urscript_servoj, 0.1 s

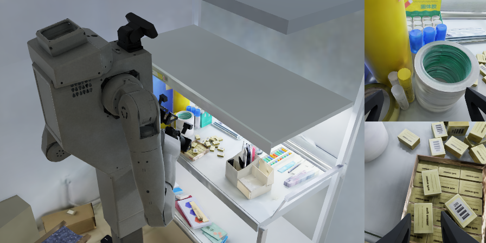R joints 5 -19 46 113 -42 -44 -47, 406 56 45, 64 22 -73, 32 -95 0, 32. L joints -32 3 2 -126 4 27 1, 435 243 128, 92 -1 -39, 0 -100 1, 89. Camera -546 -1255 1308, 47 68 -56, 82 -58 0
servoj([0.0843, -0.3238, 0.8114, 1.9791, -0.7321, -0.7671, -0.8231]) # right
rq_move(163) # right
servoj([-0.5561, 0.0579, 0.0368, -2.1952, 0.0745, 0.4725, 0.0141]) # left
rq_move(2) # left

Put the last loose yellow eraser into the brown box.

servoj([0.0531, -0.3597, 0.7833, 2.0048, -0.7655, -0.8117, -0.7632]) # right
rq_move(145) # right
